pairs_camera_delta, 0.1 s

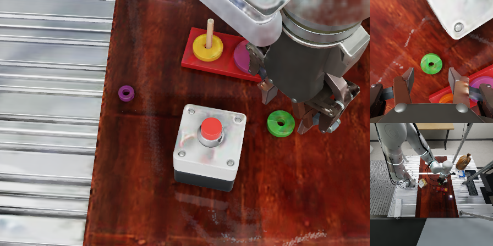R 122 -16 586, 5 40 91, -70 -64 32, 49. Camera 552, 0 -45 -89

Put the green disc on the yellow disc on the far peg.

position x=-1 y=+2 z=+2 rotation rx=+0.0 ry=+0.1 rz=-0.1 grip=-1
